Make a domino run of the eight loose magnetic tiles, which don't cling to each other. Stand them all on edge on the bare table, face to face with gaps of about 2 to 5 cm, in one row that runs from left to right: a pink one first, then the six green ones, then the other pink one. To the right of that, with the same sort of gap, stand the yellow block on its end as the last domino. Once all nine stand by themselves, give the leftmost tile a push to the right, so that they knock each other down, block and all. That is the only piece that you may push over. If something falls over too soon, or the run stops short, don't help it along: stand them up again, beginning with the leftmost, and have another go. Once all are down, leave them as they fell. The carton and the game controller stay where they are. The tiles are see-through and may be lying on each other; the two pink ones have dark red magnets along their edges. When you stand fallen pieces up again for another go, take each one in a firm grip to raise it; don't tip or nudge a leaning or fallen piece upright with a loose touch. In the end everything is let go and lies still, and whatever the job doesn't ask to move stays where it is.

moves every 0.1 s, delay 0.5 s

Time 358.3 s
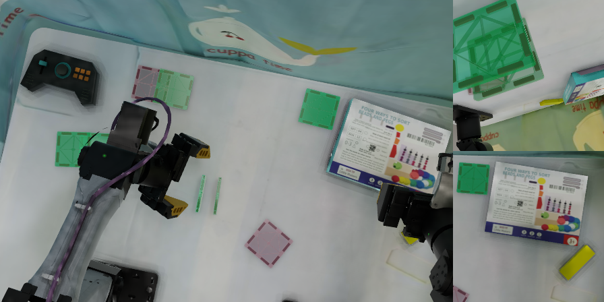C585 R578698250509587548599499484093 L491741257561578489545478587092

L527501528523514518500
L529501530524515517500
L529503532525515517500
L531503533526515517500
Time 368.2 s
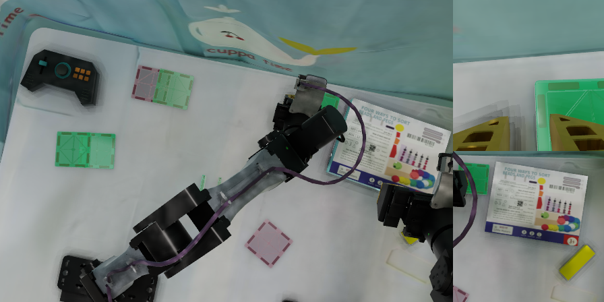C585 R578698250509587548599499484093 L543770300518573566597497476020

L499464465495502502540
L504464467498501499534
L507468470500500498523
L503475477500499498507
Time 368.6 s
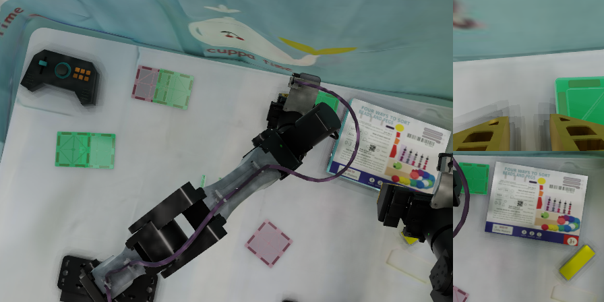C585 R578698250509587548599499484093 L539770300515575565597500477040

L498484488
L496488496501497498500
L497486499502497497500
L499488501502497497500
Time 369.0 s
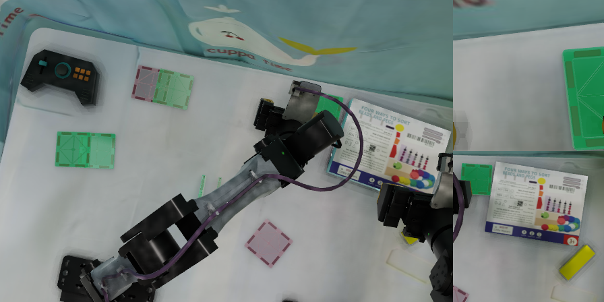C585 R578698250509587548599499484093 L539764292515578561597502474092

L500489502502497497500
L501491503502497497500
L502494504502497497500
L502493503502498496500
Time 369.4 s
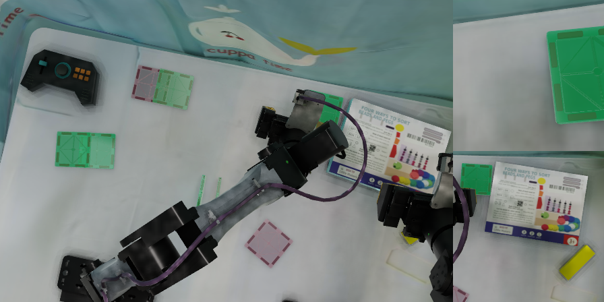C585 R578698250509587548599499484093 L539765289514579560596503473093

L503493503502498496500
L503493503502498497500
L502494502502498497500
L502494502502498497500
L502494502502498497500
L502494502502498497500
L501494502502498498500
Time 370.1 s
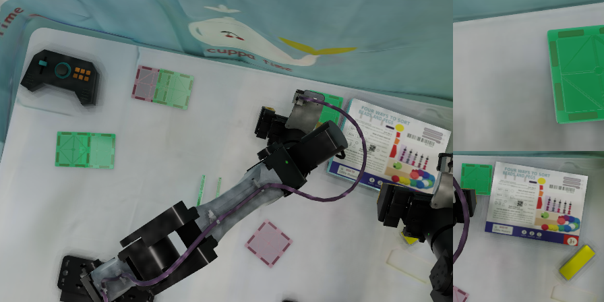C585 R578698250509587548599499484093 L539765289514579560596503473093

L501495501501498498500
L501495501501498498500
L500495501501498498500
L501495501501498498500
L501495501501498498500
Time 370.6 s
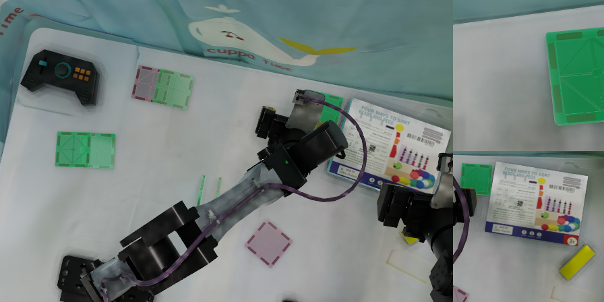C585 R578698250509587548599499484093 L540765290515578560596502473093

L501495501501498498500
L500495501501498498500
L501495501501498498500
L501495501
L500495501
L500495501
L500495501
L501495501
L501495501
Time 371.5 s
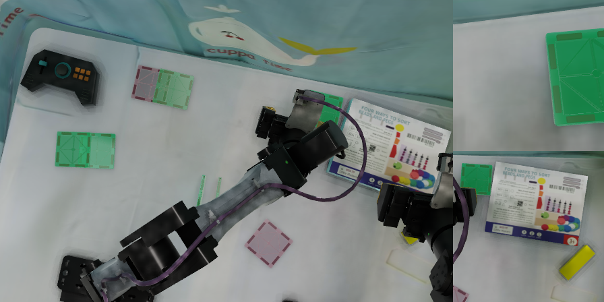C585 R578698250509587548599499484093 L540765290515578560597502474093

L501495501
L501495501
L501495501
L501495501
L505495502501498499460
L510495502501497499460
L516496504501497499460
L519499505500498500460
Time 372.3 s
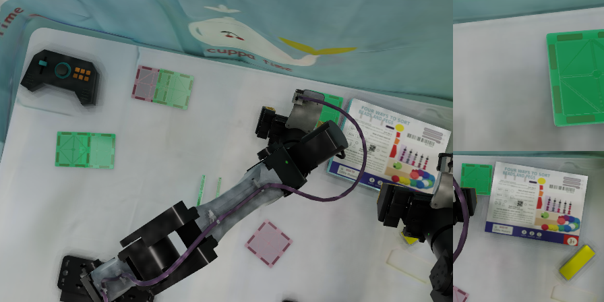C585 R578698250509587548599499484093 L540765290515578561597501475093

L514508500499500503469
L510513497497501505489
L507513497497501505500
L509510499497501504500
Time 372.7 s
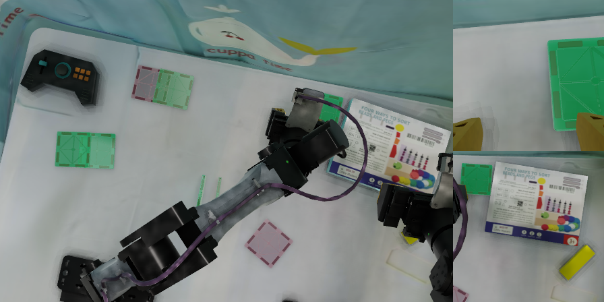C585 R578698250509587548599499484093 L541762292515576563598499478043

L508509499498501504500
L507510499498501504500
L507511500498501504500
L506512500497501504500
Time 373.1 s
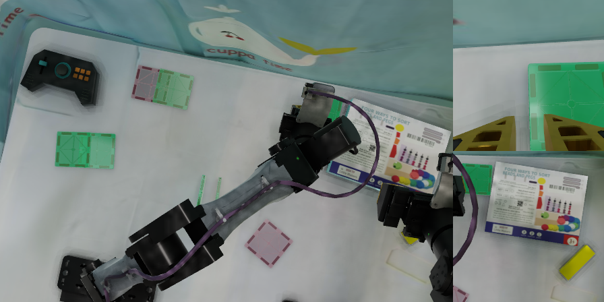C585 R578698250509587548599499484093 L546761293515576564598498479013

L504512499497501504500
L502511497498501504500
L501511496498501504500
L501510496498501504500
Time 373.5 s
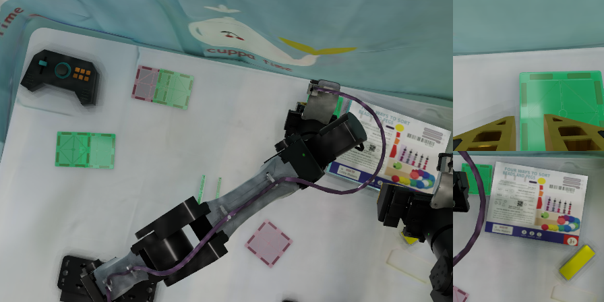C585 R578698250509587548599499484093 L548761295515575564598498479013

L501511496498501504500
L501510496498501504500
L501510496498501503500
L501510496498501503500
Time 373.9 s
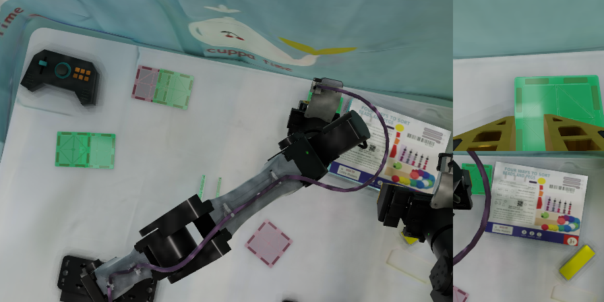C585 R578698250509587548599499484093 L549762295515576564598499479013

L501510496498501503500
L501510496498501503500
L501510496498501503500
L501510496498501503500
L501507497498501503500
L501502498
L502499499
L501499499
L501499499
hold
L502502501
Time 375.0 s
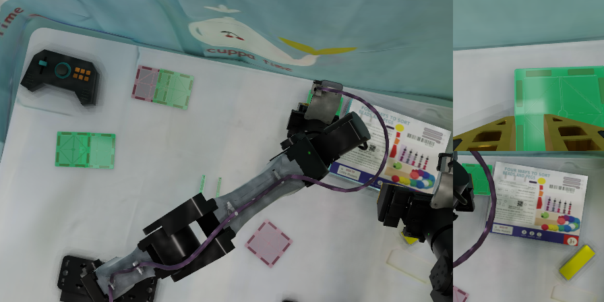C585 R578698250509587548599499484093 L549764295513577562598501479013

L504505502
L504505502
L503507503
L503506504
L504504504
L504504505
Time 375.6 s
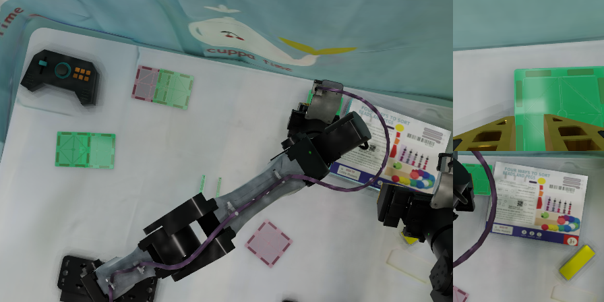C585 R578698250509587548599499484093 L549764295513577562598501479013

L503505506
L503504507
L504503506
L504503506501501497500
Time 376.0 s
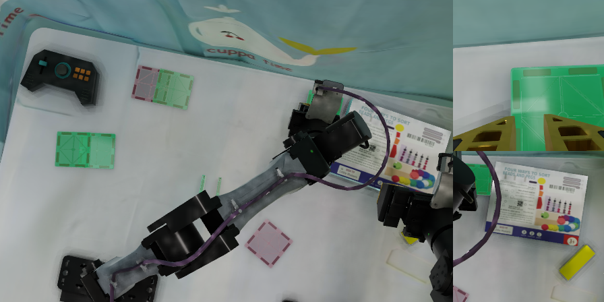C585 R578698250509587548599499484093 L549767295512578562598502479013

L505502506501501497500
L504504506501501497500
L503507504
L503508504
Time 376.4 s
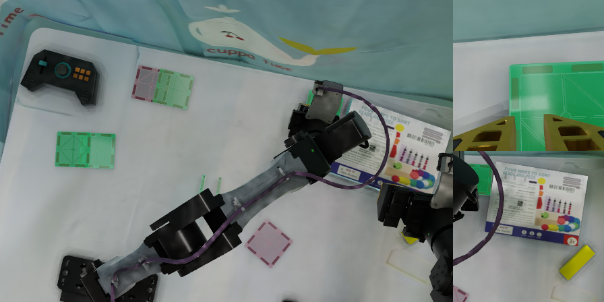C585 R578698250509587548599499484093 L549769295511578561598503479013

L502510503
L501511503
L500514502
L499515501
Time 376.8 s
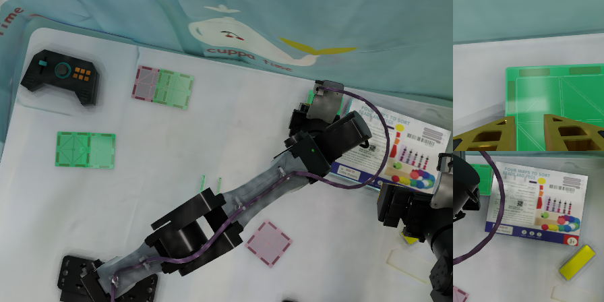C585 R578698250509587548599499484093 L550769296512578562598502479013

L498515500
L496515500
L496515500
L500500500500500500500
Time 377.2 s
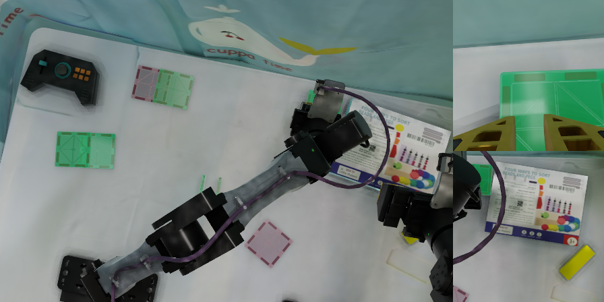C585 R578698250509587548599499484093 L551770296513577563598500479013

hold
hold
L498501502
L494507500
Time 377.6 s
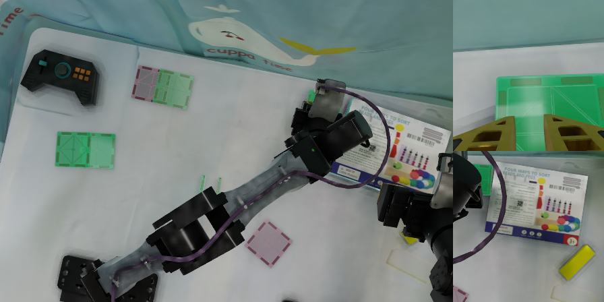C585 R578698250509587548599499484093 L552770297514576563598500479013

L491514498
L486520497
L481526494
L476526492496501503500
L474525491494502504500
L468525491493502506500
L462526491492502508500
L457526491491502509500
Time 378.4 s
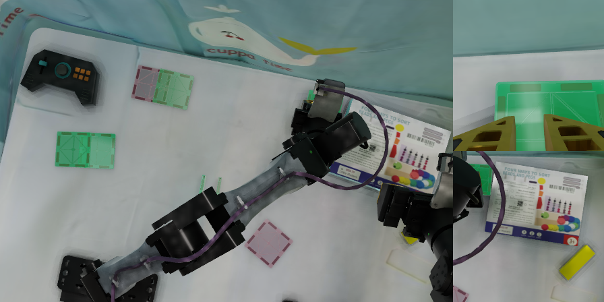C585 R578698250509587548599499484093 L552769297516572568598497480013

L455526492491502510500
L456526492490502510500
L457525492490503510500
L460525491490503510500
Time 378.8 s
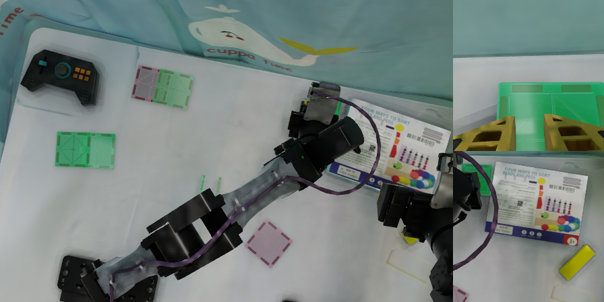C585 R578698250509587548599499484093 L550769297520569570598492480013

L463524490491503510500
L477513491491504508500
L500500500500500500500
L500500500
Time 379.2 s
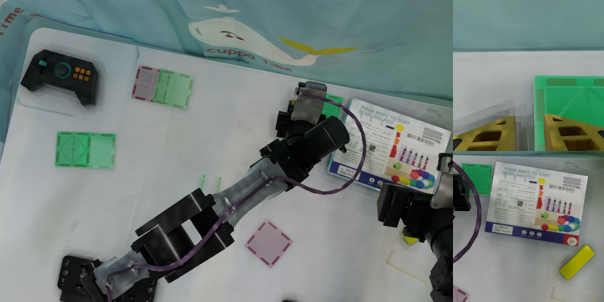C585 R578698250509587548599499484093 L545770298519569570598492481013

hold
L498500501
L497495500
L496490499
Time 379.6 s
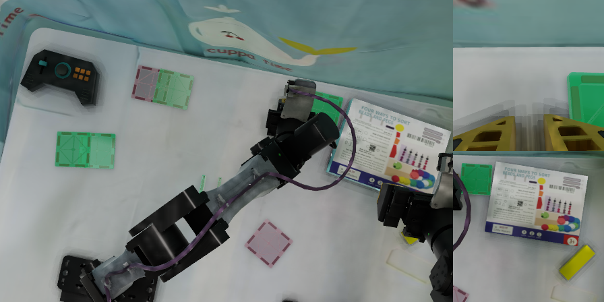C585 R578698250509587548599499484093 L540771299516570570598494483013

L497485498500504500500
L497480498501509499500
L500476496502517498500
L504472494502524495500
L510467498503529492500
L514462502505531490500
L518459502506533489540
L521459500507534488540
L522461498507535488540
L521463497508536488520
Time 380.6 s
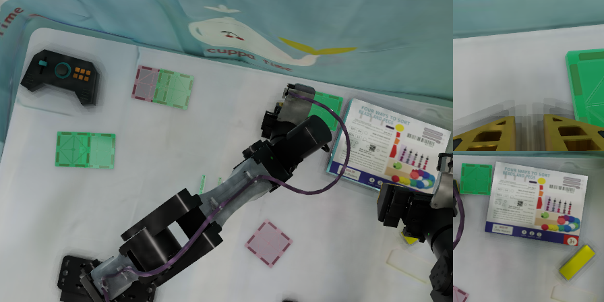C585 R578698250509587548599499484093 L538771296525572565595496468013

L520465496508536488510
L519466496508536488500
L519471496508533488500
L520475497508529488500
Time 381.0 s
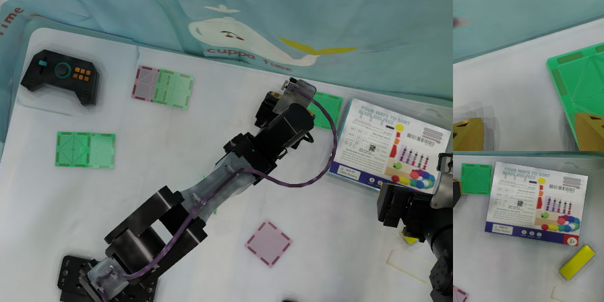C585 R578698250509587548599499484093 L539767297541570558585492449057

L520480499507522489500
L519484500507516491500
L517490502506511492500
L513491502505509493500
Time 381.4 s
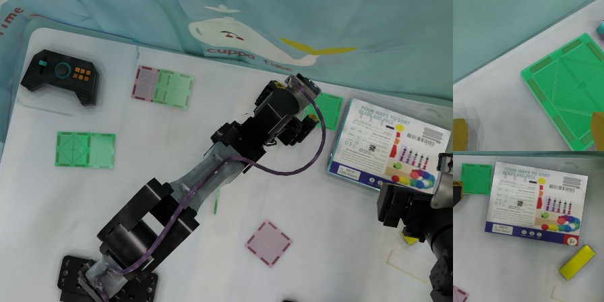C585 R578698250509587548599499484093 L542765297561567542566488425072

L513491503504508493500
L514490504504507493500
L514490505505507493500
L513489504505506493500
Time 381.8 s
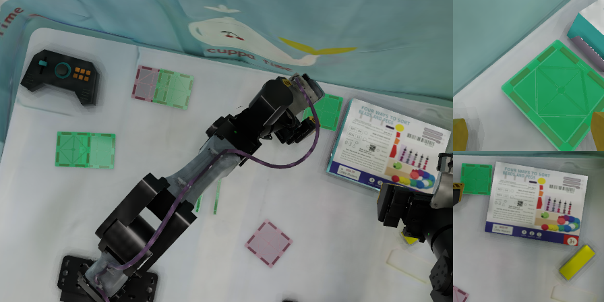C585 R578698250509587548599499484093 L544764296568564536555487418072

L511487503504506494500
L511485502504506494500
L511485502504506494500
L510486501504506494500
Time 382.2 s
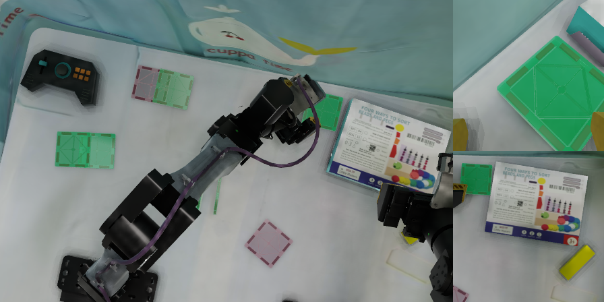C585 R578698250509587548599499484093 L545766297569564535554487417072

L509487501504506494500
L509487501504506494500
L510487501504506494500
L510487501504506494500
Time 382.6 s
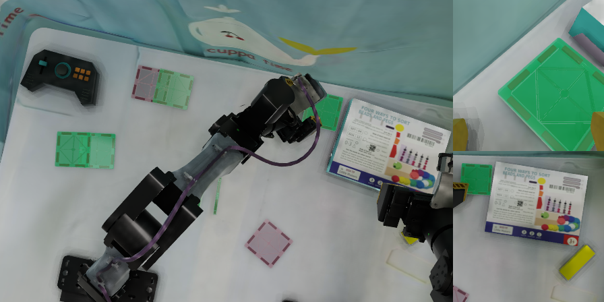C585 R578698250509587548599499484093 L546766297569563535554487417072

L509487501504506494500
L509487501504506494500
L509487501504506494500
L509487501504506494500
L509487501504506494500
L508489501503506495500
L506492501502504496500
L503494502501502498500
L501497502
L500497502
L500498502
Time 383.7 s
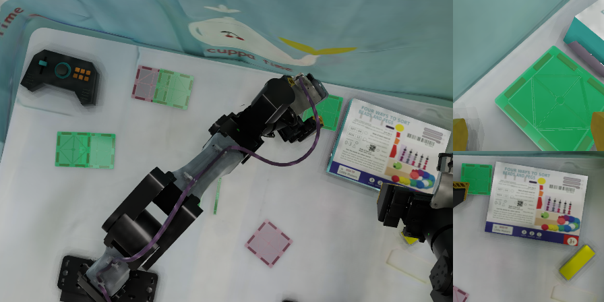C585 R578698250509587548599499484093 L547765297571561534552487415072

L500498502
L500498502
L500498502
L500498502
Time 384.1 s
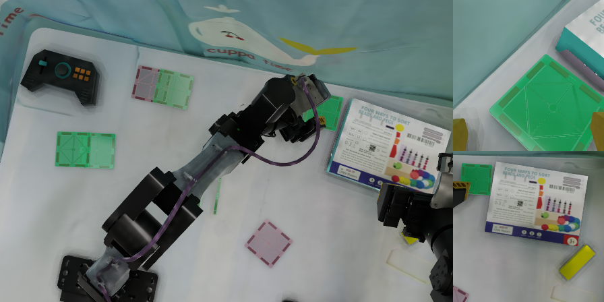C585 R578698250509587548599499484093 L548764297573559533549487414072

L500498502
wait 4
L500504501
L502506501
L502506501
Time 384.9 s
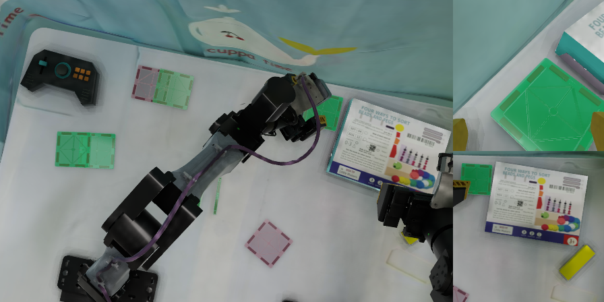C585 R578698250509587548599499484093 L549763297574558533549487414072

L503507501501500500500
L505506502
L505504502
L506505502
L506505501
L506503501
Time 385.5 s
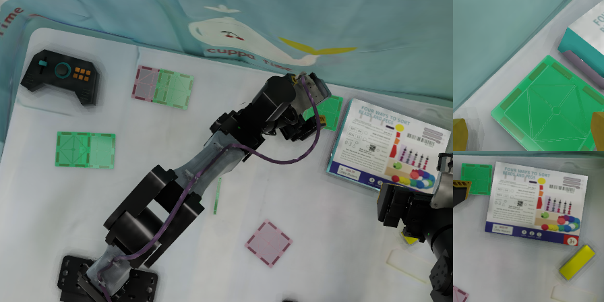C585 R578698250509587548599499484093 L549765297574559533549487414072

L506505500
L507505500
L507504500
L505505499
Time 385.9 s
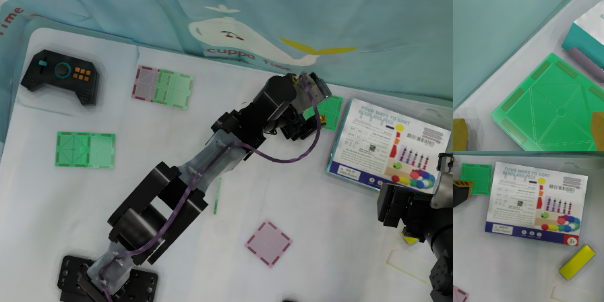C585 R578698250509587548599499484093 L550767298574559533549487414072

L504505498
L503506498
L503507498
L502508498
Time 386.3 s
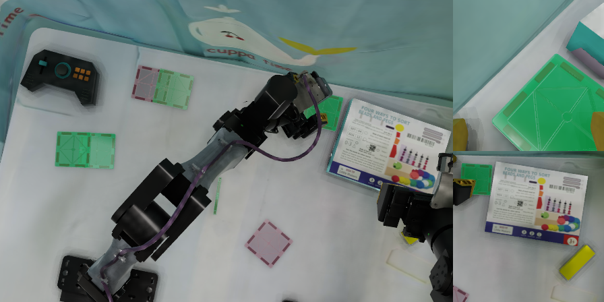C585 R578698250509587548599499484093 L550768299574559533549487414072

L502510497
L501512497
L500513496
L500500500500500500500
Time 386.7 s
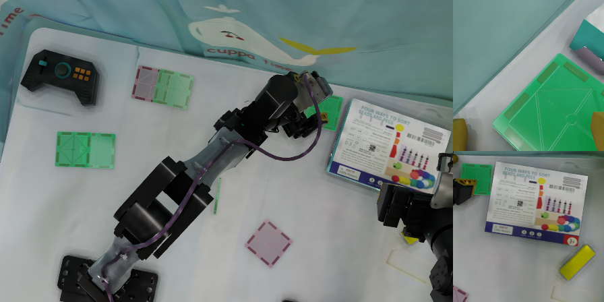C585 R578698250509587548599499484093 L551770300574558534549487414072

L500500500
hold
L501501497
L500503497
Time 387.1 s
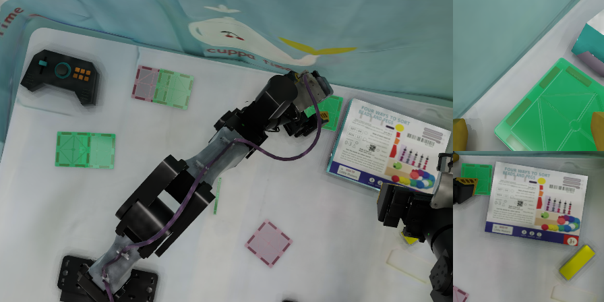C585 R578698250509587548599499484093 L552770300575556535549488414072

L500503496
L500503496
L502504493499502500500
L504505490498503500500
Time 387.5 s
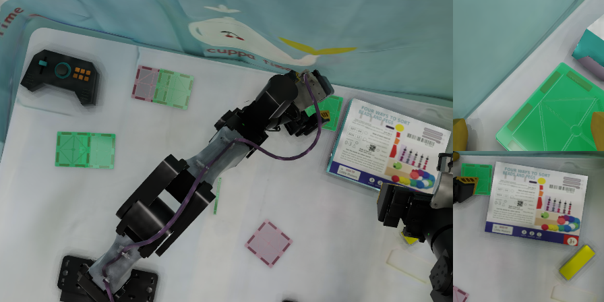C585 R578698250509587548599499484093 L552769301576555535549489413072

L506506487498506500500
L508507485498507501500
L508507484499509501500
L507507484499510501500
L502506485499510501500
L498506485498510501500
L493506483498511502500
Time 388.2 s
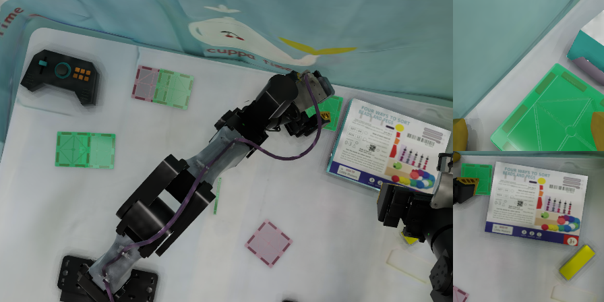C585 R578698250509587548599499484093 L553769300577555532546488412072

L488507483497511502500
L484508482497508503500
L481508480496505503500
L482506477496503503500
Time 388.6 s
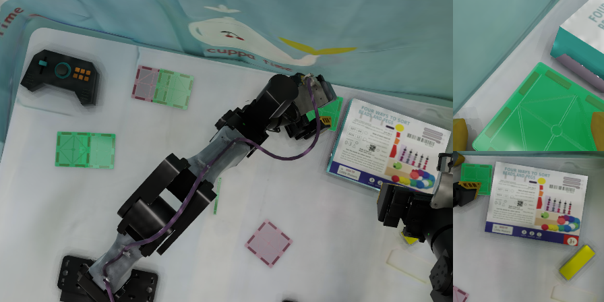C585 R578698250509587548599499484093 L554769298580554527539488409072

L481505475495502504500
L481504475495501504500
L482504476495500504500
L484504478495500503500
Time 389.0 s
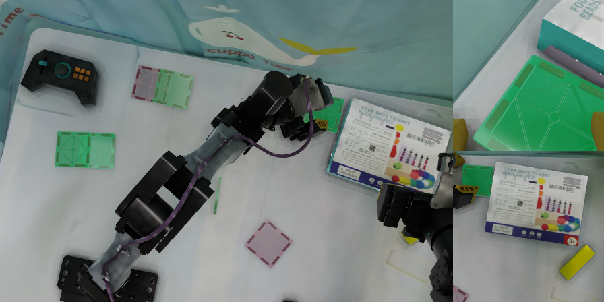C585 R578698250509587548599499484093 L552770296583552521530490405072

L486504480495500503500
L487504480495500503500
L487504480494500503500
L487504479494500503500
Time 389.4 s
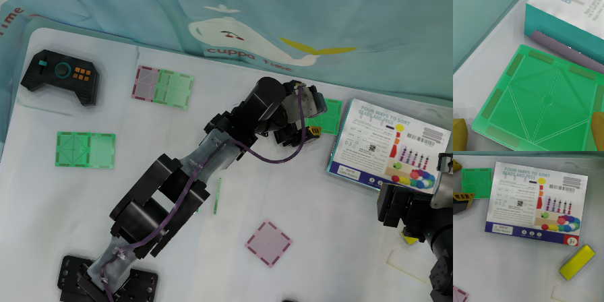C585 R578698250509587548599499484093 L549770293583553520529490405072

L487504479494500503500
L489503481494499504500
L490503483494499504500
L491504484494499504500
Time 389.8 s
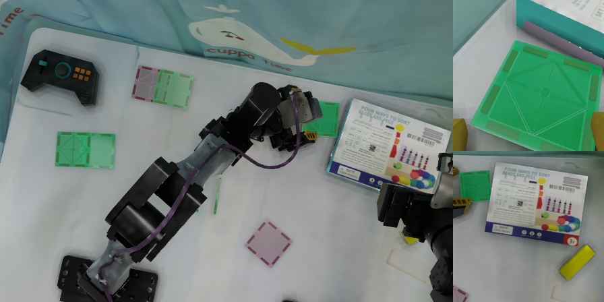C585 R578698250509587548599499484093 L547770290583552520529491405072

L492503485494499503500
L492504485494499503500
L492503485494499503500
L492503485494499504500
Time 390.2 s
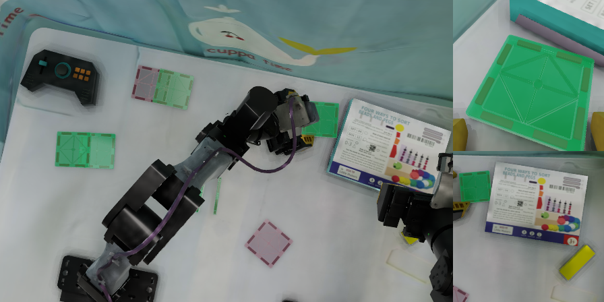C585 R578698250509587548599499484093 L546770289583552519528491405072

L492503485494499504500
L492503485494499504500
L492504485494499504500
L492503485494499504500
L492503485494499504500
L492504486494499504500
L492503486494499504500
L492503485494499504500
L492503485494499504500
L492503485494499504500
L492503486494499504500
L492504486494499504500
L492504489495499503500
L493503490495499503500
L494504490495499503500
L494503490495499503500
L494504490495499503500
L494504490495499503500
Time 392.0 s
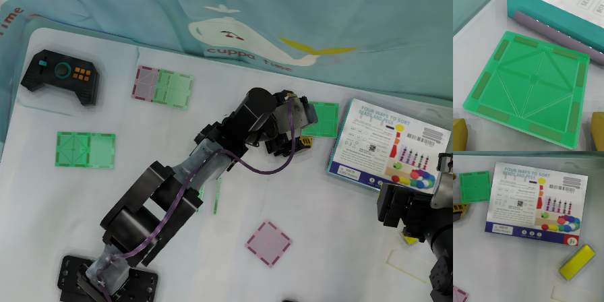C585 R578698250509587548599499484093 L545770288583553519528490405072

L494496491495499503500
L494488492495499503500
L494480494497503504500
L495472497499507504500
L498464502502514505500
L499458506505519505500
L498461504507523506521
L496469497506525508521
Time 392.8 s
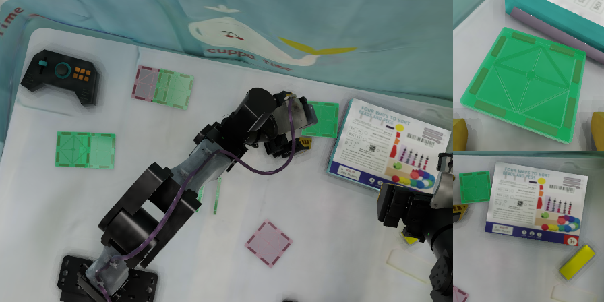C585 R578698250509587548599499484093 L544770287582555518529488405072

L496486490503523508511
L498502487501521509500
L498521485497514508500
L498532486495509507500
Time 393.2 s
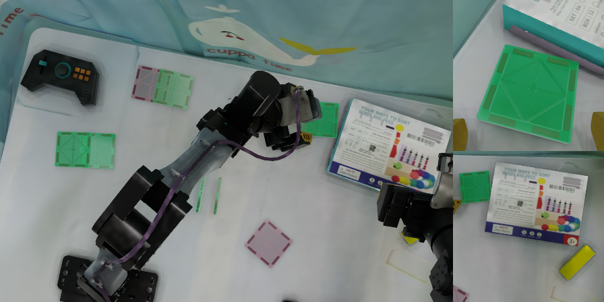C585 R578698250509587548599499484093 L545760291580559509516493402082

L498531486494505505500
L501524489495504503500
L502517490496503502500
L503517491496503502500
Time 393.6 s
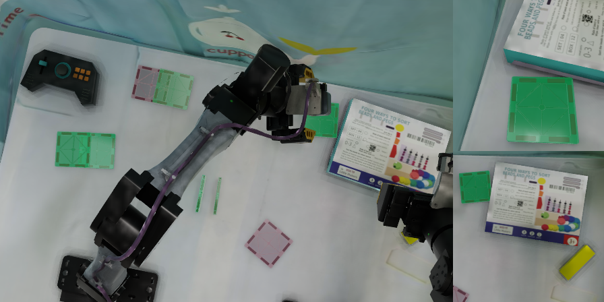C585 R578698250509587548599499484093 L546752292579562500497503400093

L503517491497503501500
L504518492497502501500
L505517492497502501500
L505516492497502501500
